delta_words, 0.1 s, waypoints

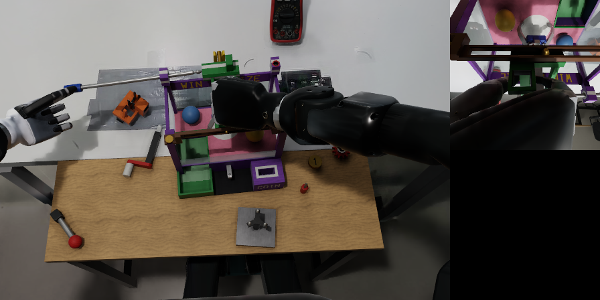R 0 675 384, -3 81 58, -100 2 -8, 15, tips -6 92 167, -6 133 176, -16 97 119, -34 98 119, -51 98 109. L -309 688 433, 83 -3 55, -26 85 45, 16, tips -14 98 168, -14 142 176, 1 103 122, 22 107 121, 38 110 118. Camera 872, -3 92 40, 100 3 0

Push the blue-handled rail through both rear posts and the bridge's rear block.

R left 1 up 2 tipaway 0 close 15t500500500i500500500m500500500r500500500 L right 4 up 6 away 3 tipnear 3 cw 1 tipleft 2 close 16t500499500i500501500m500500500
